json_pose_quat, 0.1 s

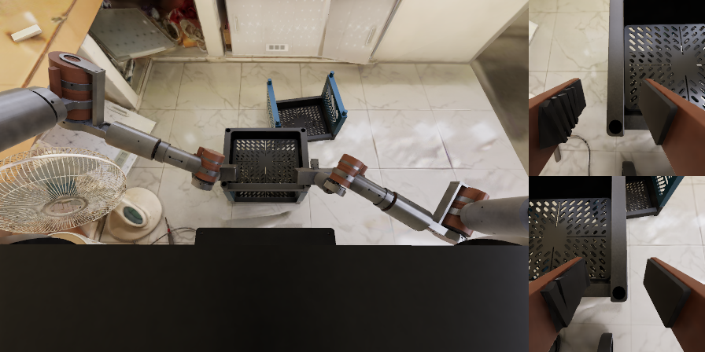R 478 -172 353, 53 2 -85, 0 -100 -3, 50. L 495 172 350, 53 3 -85, 0 -100 -3, 49. Base. Head 0 68. Camera 154 -1 1112, 37 1 -93, 0 -100 0
{"right": {"position": [0.478, -0.172, 0.353], "rotation": [0.013, -0.961, 0.005, -0.276], "gripper": 0.050}, "left": {"position": [0.495, 0.172, 0.350], "rotation": [0.017, -0.960, 0.003, -0.278], "gripper": 0.049}, "base": [0.000, 0.000, 0.000], "head": [0.000, 1.188]}

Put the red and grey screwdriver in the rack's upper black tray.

{"right": {"gripper": 0.049}, "left": {"rotation": [0.017, -0.960, 0.004, -0.279], "gripper": 0.048}, "base": [0.000, -0.006, -0.003], "head": [0.000, 1.186]}
